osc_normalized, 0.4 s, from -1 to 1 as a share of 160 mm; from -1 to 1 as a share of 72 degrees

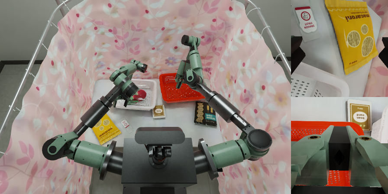R 530 -177 220, -41 26 -88, -2 96 29, 0. L 395 247 167, -54 33 -77, -29 79 54, 75. Camera -183 29 1303, 50 2 -87, 0 -100 -3

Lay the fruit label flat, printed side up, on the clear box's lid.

[0.000, 0.000, 0.000, 0.000, 0.000, 0.000, 1.00, -0.160, -0.038, -0.184, 0.019, 0.030, -0.385, -1.00]
